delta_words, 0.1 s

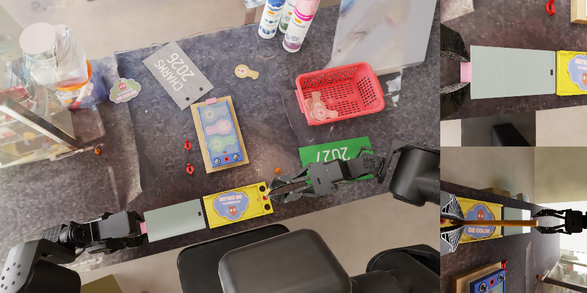R 132 865 104, -86 47 -21, -24 -1 97, 6. L -212 907 16, 41 91 10, 24 0 -97, 30. Camera 931, 0 97 26, 100 0 0

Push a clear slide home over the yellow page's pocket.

R right 1 down 5 near 2 tipright 1 close 6 L right 0 tipaway 0 close 15
